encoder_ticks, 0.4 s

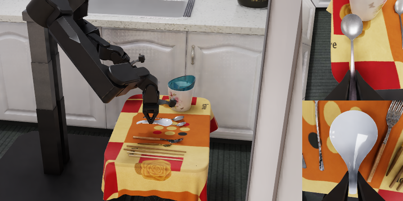R joints -47 22 91 -89 -85 -59 52, 476 -84 66, -1 4 -100, 13 -99 -4, 13. L joints -18 -33 -35 117 20 41 -45, 362 218 99, 58 -1 -81, -1 -100 0, 9. Torso joints 123. Base. Camera 753 -1802 1052, -14 88 -46, 99 16 0
1508,2303,3080,1036,1085,1377,2643,13,1842,1678,1653,3379,2280,2520,1534,9,123,0,0,2048

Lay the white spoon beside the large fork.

1554,2295,3058,1124,1080,1412,2607,0,1842,1678,1653,3379,2280,2520,1534,0,123,0,0,2048
